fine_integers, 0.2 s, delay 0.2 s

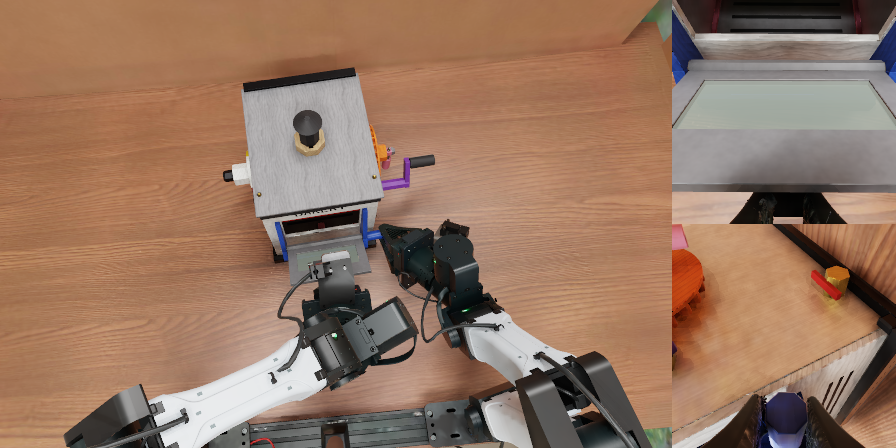R 325 -115 108, 73 52 -44, -50 -4 -87, 16. L 232 -12 143, 69 5 -72, 8 -100 1, 16. Camera 54 -9 947, 34 -2 -94, -9 -100 -1
32485,-11510,10788,-16881,11717,-4346,1586,23193,-1195,14341,-28922,-1175,-11693,1608

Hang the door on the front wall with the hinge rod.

31627,-10200,11048,-16888,11209,-3703,3526,23185,-1216,14332,-28922,-1175,-11693,1316
